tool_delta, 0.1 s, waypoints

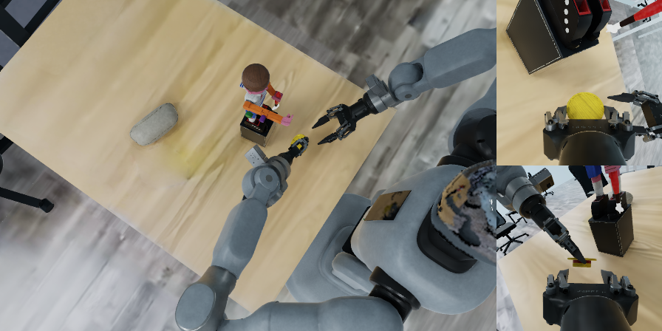R 195 1257 385, -79 49 -36, -19 36 91, 61. L 140 1284 361, 41 71 57, 63 -67 39, 69. Camera 1356, -1 97 22, 100 1 0

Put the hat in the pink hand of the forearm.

R500500500500500500501 L501502502500500499458
